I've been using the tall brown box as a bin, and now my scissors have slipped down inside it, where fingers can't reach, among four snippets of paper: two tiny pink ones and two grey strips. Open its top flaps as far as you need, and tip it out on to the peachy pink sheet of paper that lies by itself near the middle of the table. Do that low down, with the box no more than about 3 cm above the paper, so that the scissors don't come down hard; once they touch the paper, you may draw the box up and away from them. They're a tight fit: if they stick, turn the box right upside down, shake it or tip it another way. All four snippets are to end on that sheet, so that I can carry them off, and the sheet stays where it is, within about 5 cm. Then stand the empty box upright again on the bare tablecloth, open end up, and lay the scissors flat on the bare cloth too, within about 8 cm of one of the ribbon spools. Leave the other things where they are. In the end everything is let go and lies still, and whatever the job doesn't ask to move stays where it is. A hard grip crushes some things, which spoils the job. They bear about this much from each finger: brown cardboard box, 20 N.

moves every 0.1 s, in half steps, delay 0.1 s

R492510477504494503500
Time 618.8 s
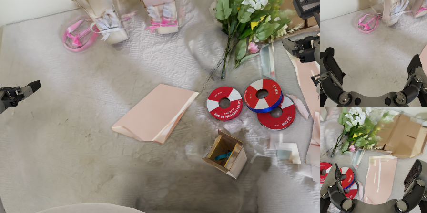C566 R527666337478557579595496530121e526660215 L358660329522555580596501474121e373658213

R483520457505486504500
R481532440504484507500
R480532434507484508500
R483532434506486506500
R481534435504486507493
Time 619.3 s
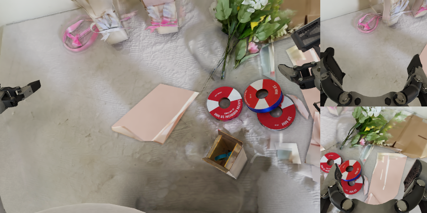C566 R522671324463551578590498544121e526658201 L358660329522555580596501474121e373658213

R480532434505484509493
R481532435504484507495e520466432
R484534436504484507500e530460434
R481540431505482504500
R483540434503484505500
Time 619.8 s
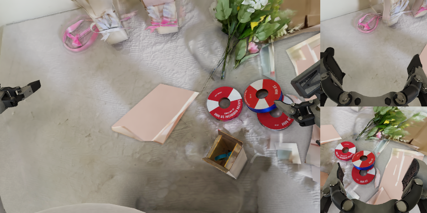C566 R516676310450543575583500556115e527652187 L358660329522555580596501474121e373658213

R482536437504486507495e514466454
R482534437506484506495e524462455
R479538432503482505500
R479536436501484506500
R476536435504482507500e544456472
